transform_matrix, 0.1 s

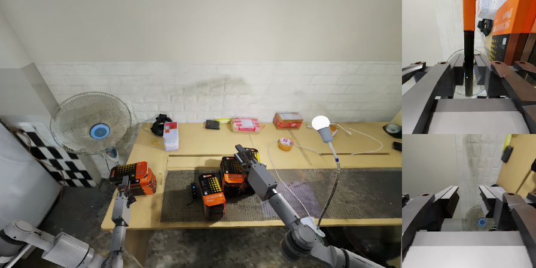R 599 -156 394, 94 35 -4, -3 -3 -100, 33. L 601 364 187, 98 19 1, 1 -4 -100, 14. Base. Camera 103 0 920, 76 0 -65, 0 -100 0
right matrix: 0.352 -0.028 0.936 0.599 -0.936 -0.028 0.351 -0.156 0.016 -0.999 -0.036 0.394; gripper: 0.033
left matrix: 0.190 0.015 0.982 0.601 -0.981 -0.043 0.191 0.364 0.045 -0.999 0.006 0.187; gripper: 0.014
base: 0.000 0.000 0.000

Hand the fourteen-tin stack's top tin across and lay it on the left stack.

right matrix: 0.124 -0.142 0.982 0.675 -0.992 -0.030 0.121 -0.218 0.012 -0.989 -0.144 0.373; gripper: 0.034
left gripper: 0.000
